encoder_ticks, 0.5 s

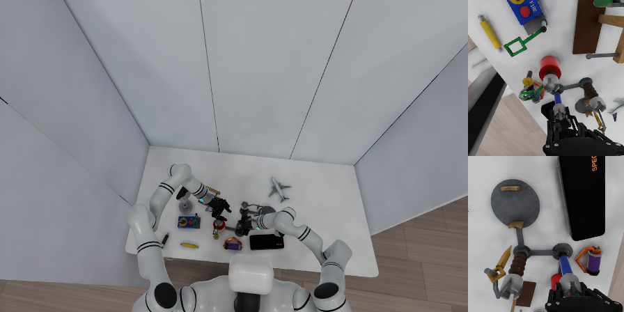R joints 35 107 -118 -93 -126 -72 -30, 299 9 107, 10 50 -86, -98 20 0, 36. L joints -63 -86 124 45 69 86 96, 330 71 194, -26 -52 -81, 89 -45 0, 36. Camera 27 21 1349, 46 1 -89, 1 -100 -1
2449,3264,710,990,614,1228,1709,36,1329,1066,3464,2559,2834,3032,3145,36

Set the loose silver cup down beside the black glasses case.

2446,3211,753,908,649,1164,1764,0,1347,978,3491,2511,2867,2960,3182,36
